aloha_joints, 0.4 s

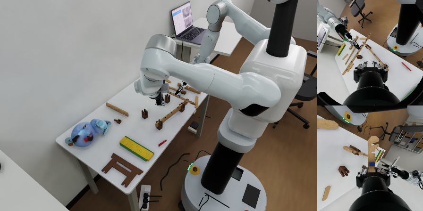R joints 48 79 -160 95 -14 -16 64, 455 -98 158, 22 83 -51, -41 56 72, 34. L joints -54 -61 120 -97 -25 -23 14, 466 43 182, 5 -56 -83, -55 67 -49, 26. Camera -2 800 962, 41 -62 -67, -84 -55 0
[-0.947, -1.062, 2.101, -1.694, -0.429, -0.396, 0.238, 0.31, 0.833, 1.372, -2.797, 1.654, -0.248, -0.272, 1.123, 0.41]

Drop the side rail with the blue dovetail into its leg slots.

[-0.947, -1.062, 2.101, -1.694, -0.429, -0.396, 0.238, 0.32, 0.707, 1.387, -2.667, 1.338, -0.484, -0.017, 1.238, 0.00]
